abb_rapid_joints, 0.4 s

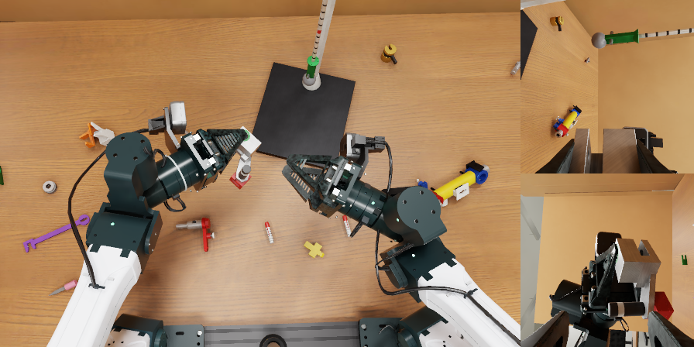R joints 27 60 24 42 -35 93, 256 -14 297, 48 87 8, 4 7 -100, 52. L joints -12 64 40 7 44 -69, 310 68 281, 54 -82 -20, -1 -25 97, 35. Camera 34 43 928, 32 -1 -95, -3 -100 0
T_ROB_R: MoveAbsJ [27.3,60.4,23.8,41.8,-34.9,93.2], vmax, fine, tool0;
T_ROB_R: g_MoveTo 51.9;
T_ROB_L: MoveAbsJ [-11.8,63.7,39.7,7.2,44.0,-69.0], vmax, fine, tool0;
T_ROB_L: g_MoveTo 34.9;

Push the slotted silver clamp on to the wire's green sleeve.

T_ROB_R: MoveAbsJ [29.0,61.6,26.0,42.5,-33.4,93.9], vmax, fine, tool0;
T_ROB_R: g_MoveTo 50.9;
T_ROB_L: MoveAbsJ [-9.9,60.2,37.1,14.1,47.7,-77.8], vmax, fine, tool0;
T_ROB_L: g_MoveTo 0.0;
